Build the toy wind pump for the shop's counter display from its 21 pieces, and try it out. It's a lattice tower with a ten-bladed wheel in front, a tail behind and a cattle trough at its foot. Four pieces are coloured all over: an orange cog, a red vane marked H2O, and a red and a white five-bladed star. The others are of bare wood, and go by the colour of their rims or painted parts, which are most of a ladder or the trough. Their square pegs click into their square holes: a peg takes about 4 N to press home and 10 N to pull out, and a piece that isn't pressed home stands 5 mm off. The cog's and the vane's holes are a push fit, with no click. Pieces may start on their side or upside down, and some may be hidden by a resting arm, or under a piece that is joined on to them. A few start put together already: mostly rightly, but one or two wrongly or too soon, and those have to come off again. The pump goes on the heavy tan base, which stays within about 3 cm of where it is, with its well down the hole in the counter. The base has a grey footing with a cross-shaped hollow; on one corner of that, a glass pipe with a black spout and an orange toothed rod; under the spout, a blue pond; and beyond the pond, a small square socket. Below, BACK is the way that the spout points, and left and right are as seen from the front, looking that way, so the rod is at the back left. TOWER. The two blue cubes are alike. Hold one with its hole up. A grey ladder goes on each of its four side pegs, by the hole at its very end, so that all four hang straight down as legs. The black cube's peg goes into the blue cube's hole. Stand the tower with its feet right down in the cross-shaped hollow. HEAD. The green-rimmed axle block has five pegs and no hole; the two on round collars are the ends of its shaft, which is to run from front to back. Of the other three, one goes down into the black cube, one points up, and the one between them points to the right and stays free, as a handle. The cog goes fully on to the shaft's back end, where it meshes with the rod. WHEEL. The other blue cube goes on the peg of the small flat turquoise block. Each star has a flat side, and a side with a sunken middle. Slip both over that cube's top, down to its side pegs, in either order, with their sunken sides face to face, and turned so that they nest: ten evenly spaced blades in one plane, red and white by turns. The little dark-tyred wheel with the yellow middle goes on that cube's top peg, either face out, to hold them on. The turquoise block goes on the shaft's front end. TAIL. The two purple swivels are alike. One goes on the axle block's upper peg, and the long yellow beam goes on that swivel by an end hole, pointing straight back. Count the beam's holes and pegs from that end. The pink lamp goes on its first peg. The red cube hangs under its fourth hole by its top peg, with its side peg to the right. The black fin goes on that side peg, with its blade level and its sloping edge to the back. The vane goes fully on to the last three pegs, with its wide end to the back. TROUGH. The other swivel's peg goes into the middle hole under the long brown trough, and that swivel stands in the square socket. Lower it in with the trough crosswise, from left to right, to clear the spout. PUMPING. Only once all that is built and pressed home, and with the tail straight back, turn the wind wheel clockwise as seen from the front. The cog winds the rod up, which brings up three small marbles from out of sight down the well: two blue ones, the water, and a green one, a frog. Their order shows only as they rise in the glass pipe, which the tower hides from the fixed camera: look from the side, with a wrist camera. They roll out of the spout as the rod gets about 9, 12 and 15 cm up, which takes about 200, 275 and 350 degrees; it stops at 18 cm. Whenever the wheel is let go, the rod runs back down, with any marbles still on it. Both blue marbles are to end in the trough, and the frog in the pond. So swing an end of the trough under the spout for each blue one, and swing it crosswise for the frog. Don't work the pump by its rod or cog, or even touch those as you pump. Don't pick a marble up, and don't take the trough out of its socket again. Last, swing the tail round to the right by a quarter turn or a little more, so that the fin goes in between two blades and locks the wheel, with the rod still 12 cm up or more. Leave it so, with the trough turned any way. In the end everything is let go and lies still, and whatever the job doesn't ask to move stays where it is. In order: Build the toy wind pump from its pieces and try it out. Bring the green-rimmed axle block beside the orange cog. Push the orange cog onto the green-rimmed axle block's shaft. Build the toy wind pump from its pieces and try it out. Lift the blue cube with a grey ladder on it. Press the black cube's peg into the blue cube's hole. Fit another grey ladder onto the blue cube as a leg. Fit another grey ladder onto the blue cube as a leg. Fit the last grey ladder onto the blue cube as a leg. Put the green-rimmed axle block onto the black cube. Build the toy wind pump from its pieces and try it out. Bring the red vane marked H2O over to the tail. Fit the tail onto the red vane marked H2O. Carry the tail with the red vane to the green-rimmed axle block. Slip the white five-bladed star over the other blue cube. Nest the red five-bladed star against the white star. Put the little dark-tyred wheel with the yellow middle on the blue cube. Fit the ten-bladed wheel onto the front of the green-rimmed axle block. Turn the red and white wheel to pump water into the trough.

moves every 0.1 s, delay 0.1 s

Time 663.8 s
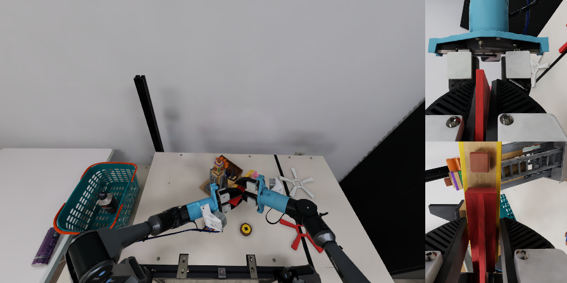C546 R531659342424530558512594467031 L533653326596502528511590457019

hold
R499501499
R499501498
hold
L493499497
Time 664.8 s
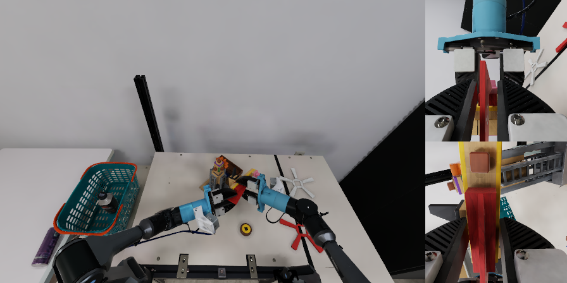C546 R532657344425529560511594468031 L525653324596501527511589457021

R518465523510509501490 L493501496
R521460524511511501490 L495505497
R524455525512513502490 L497509497
R528451528512515504490 L499514496498500504500
R526457525510514505490 L500517496497500505500
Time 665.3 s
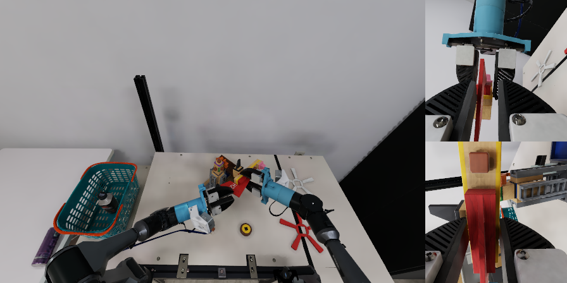C546 R536649349429525566514597480031 L523647324596495528517590459022

R530452525510516506490 L500521495497501506500
R529451521511515505490 L500519496497501505500
R525456515512511502490 L500511499498500503500
R517467508509507501490 L499509501498499502500
R517467507509507500490 L499509501
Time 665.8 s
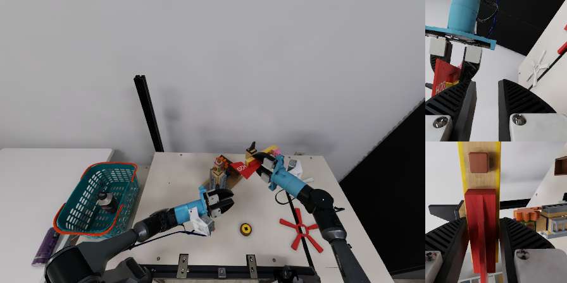C546 R547632358442511580506599490031 L523651323596499526513590458022

R520464507510508499490 L499509501
R524458508512510499490 L499508501
R519467505510508499490 L499508501
R519467503510508499490 L499508501
R521463502511509498490 L499508501
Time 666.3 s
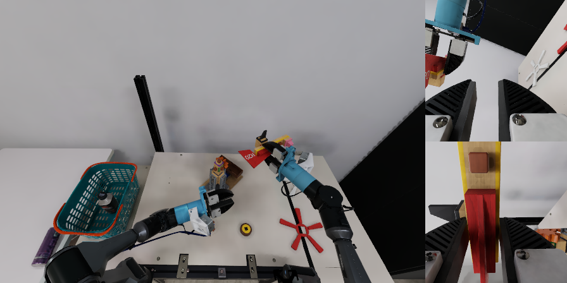C546 R555621362450503587506600500031 L523651323596499526513590458022

R525457502512511498490 L500508501
R519465500510508498490 L499508501
R520466498510508498490 L500507501
R522464498510509498490 L500506502
R525458498512511497490 L500506502
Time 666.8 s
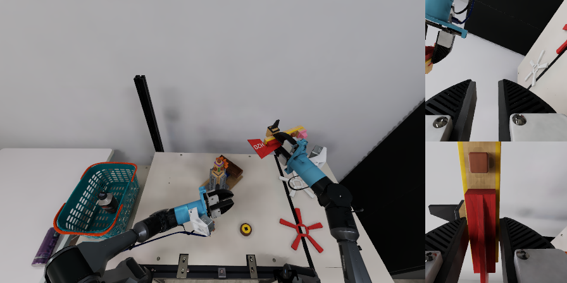C546 R563609364460494591509599510031 L523651322596499526512590458022

R519465496510509498490 L499506502
R519465494510509497490 L500506502
R522463493511510497490 L500506502
R526457492512511496490 L499506502
R520466493510509497490 L499506502
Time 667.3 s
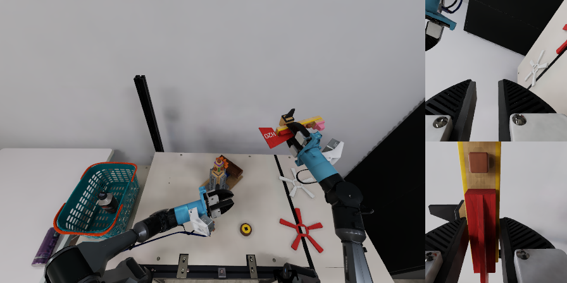C546 R572595363471484594515597521031 L523651322596499526512590458022

R519466491510509497490 L500506502
R521464489511510496490 L500506502
R525458488512512495490 L500506502
R518467489510510496490 L499506502
R518467487509510496490 L500506502
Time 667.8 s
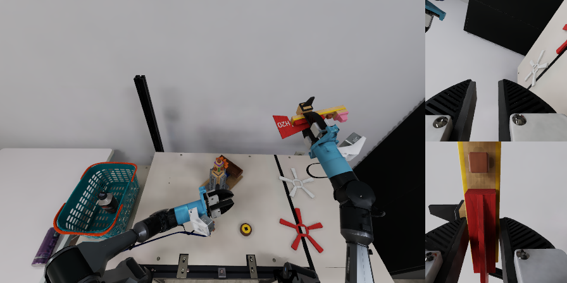C546 R580582361482473595523592531031 L523651322596499526512590458022

R521465486510511496490 L500506501
R524460483511513495490 L500505501
R526459482511515494490 L500505501
R526459481511515493490 L500505501
R525464482510515493490 L500505501
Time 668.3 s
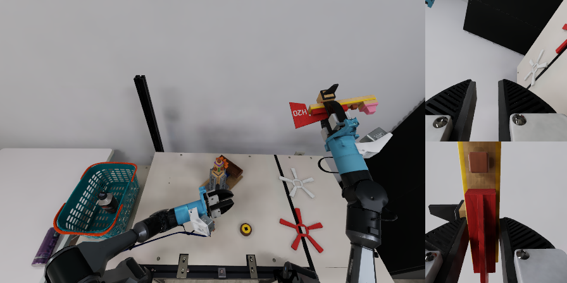C546 R589568356495462592533587538031 L523652323596500527512590457022

R525465482510516492490 L500505501
R526466482509517491490 L500505501
R523471484508515493490 L500504501
R525472485507517492490 L500502500
R528473486507519490490
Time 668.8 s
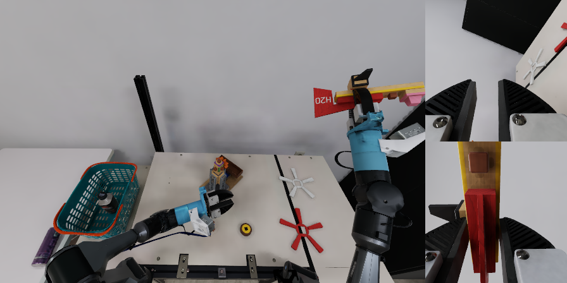C546 R597555349508450586549577540031 L523653323596501527512589457022

R522481490504515493490
R522483491503517491490
R523483491503518491490
R525484494501522487490
R525487497500523486490
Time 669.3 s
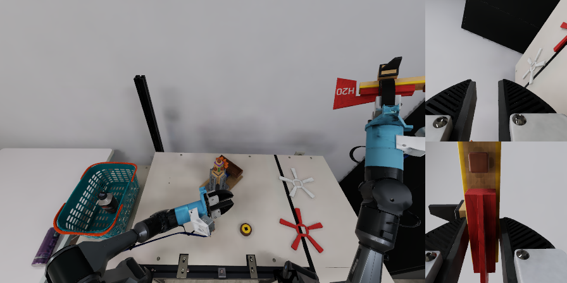C546 R607546344521444580567568530031 L523653323596501527511589457022

R522493502497523485490
R519498507495522484490
R515504512492520483490
R511507514491518484490
R506506512493513487490
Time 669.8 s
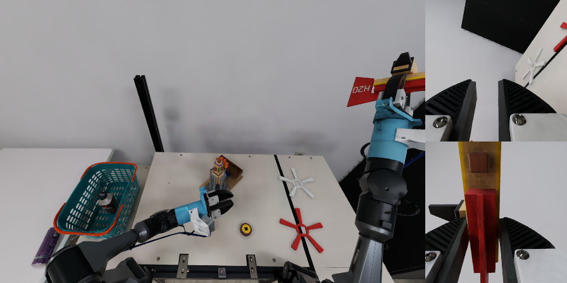C546 R614545346531444577584554505031 L523653323596501527511589457022

R503505510494510490490
R501505508496507493490
R500505508496507493490
R501506508496506494490
R501507509495506493490
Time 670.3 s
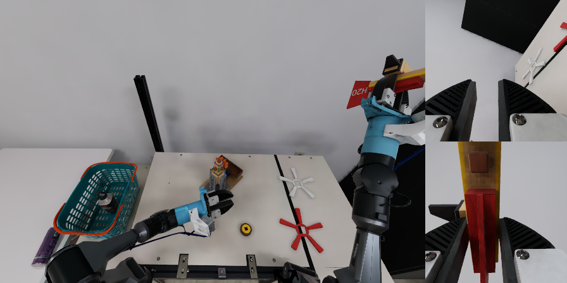C546 R615547350533446577589545493031 L523653323596501527511589457022

R501508509495506493490
R500507508496505494490
R501506506497503496490
R501505504498502498490
R501504503
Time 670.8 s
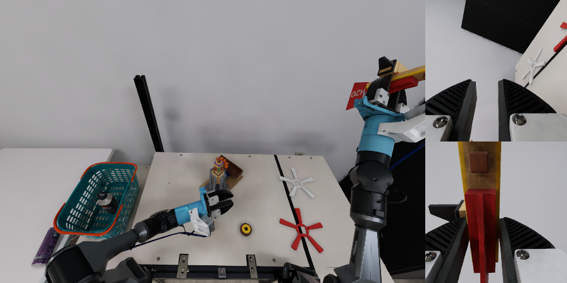C546 R615548351533447578591540488031 L523653323596501527511589457022

R500504503
R501504503
R501504503
R501504503
R500504503
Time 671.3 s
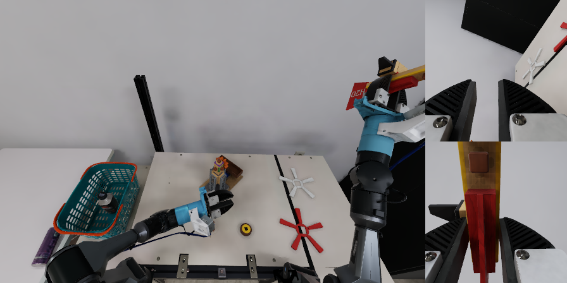C546 R615548351533447578591540488031 L523653323596501527511589457022

R500504503
R501504502
R501503502
R501503502
R501503502
R501503502
R501503502
R501503502
R501503502
R501502502
R501502502
R501502501
R501502501
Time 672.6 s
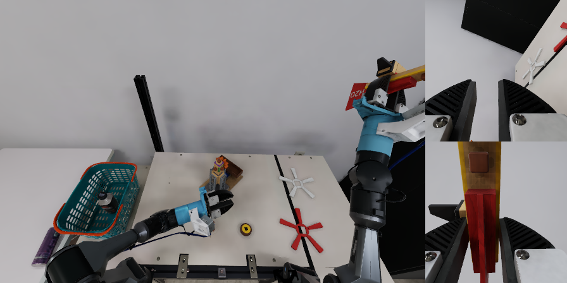C546 R615549352534448578591540488031 L523653323596501527511589457022

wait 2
R497509510495504493490
R493516519491508487490
R488522527487509482490
R485525530486509480490
R481525529486508478490
R478524527487507478490
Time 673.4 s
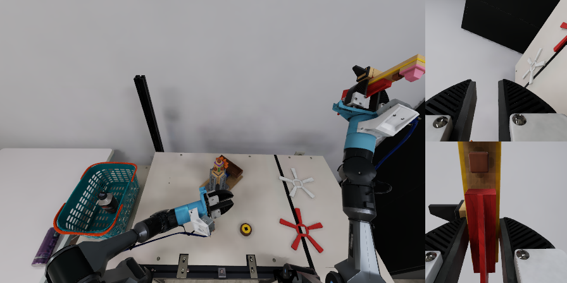C546 R610557362530454584595517474031 L523653323596501527511589457022

R475524524488505477490
R473524522488504477490
R481516514492503484490
R480515513493502484490
R476517513493501483490
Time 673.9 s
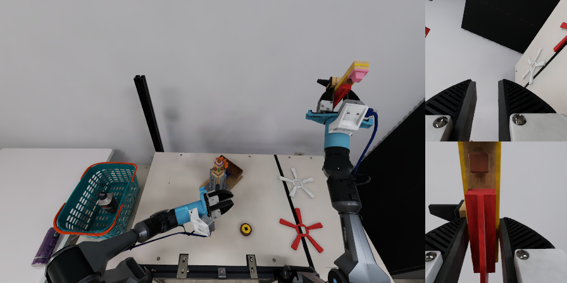C546 R600566371522462590595487471031 L523653323596501527511589457022

R481513510495501486490
R477516510494500484490
R473518511494499482490
R477514508495499485490
R473516508495499484490
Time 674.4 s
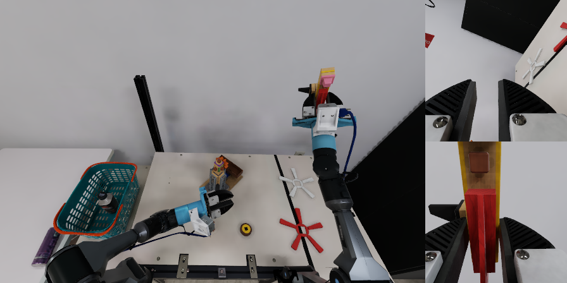C546 R590573377513467594590464475031 L523653323596501527511589457022

R469519507494498482490
R474515505496498485490
R473517504496497484490
R469519504496496483490
R472515502496496485490
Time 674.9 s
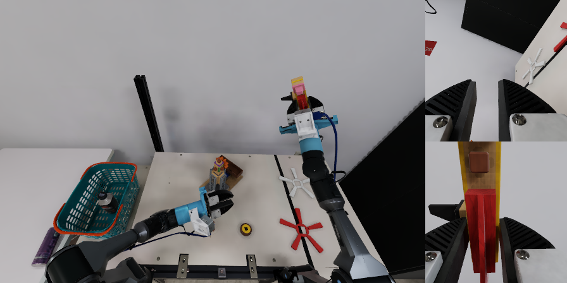C546 R579580380503473596580443482031 L523653323596501527511589457022

R470517500496495484490
R468518499496495482490
R473515498497496486490
R472515496498495484490
R470517494498494483490
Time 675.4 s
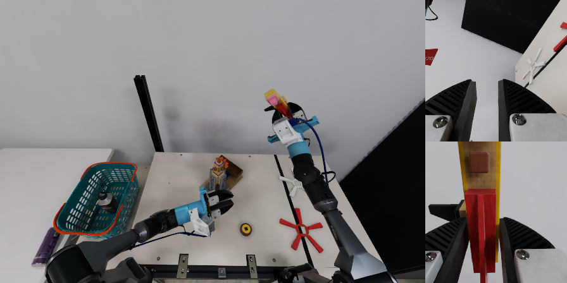C546 R566588382491482598566425492031 L523653323596501527511589457022

R475513493499495487490
R473514490499494486490
R472514487499493484490
R478508488500494487490
R477509485500494485490
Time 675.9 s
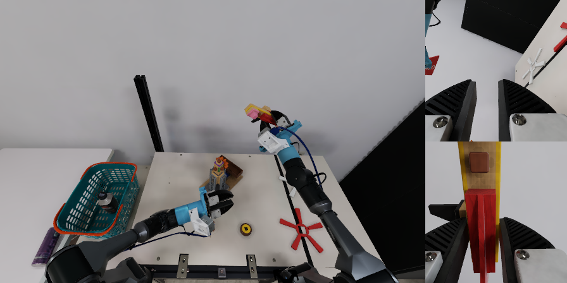C546 R554599381479492597548412503031 L523653323596501527511589457022

R475511482501493483490
R481507483501494487490
R480510481501493486490
R479513479501492484490
R484507482501494488490
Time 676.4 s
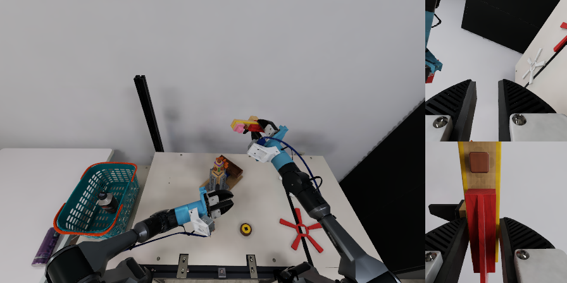C546 R544607376468501595526404510031 L523653323596501527511589457022

R485510480501494486490
R485512476501493484490
R485516471501492480490 L498501499499500500526
R487519469500492478490 L496502498498500500526
R494520469500493477490 L484501493496498499514
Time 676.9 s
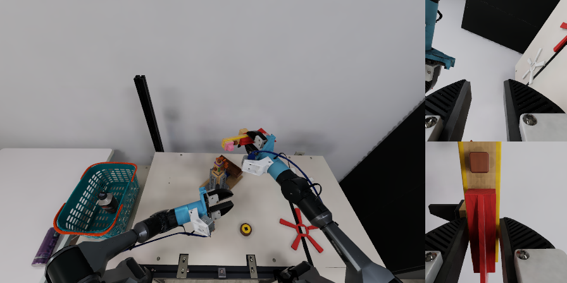C546 R536616368459515590499401515031 L523653322596501527512589456046

R501520468500494478490 L474500488495497499500
R511517469500497479490 L472490492503494498500
R517515470500499480490 L475480499511492498500
R516507478501500485490 L483470511516490497500
R513501486501501492490 L489467519517489496500
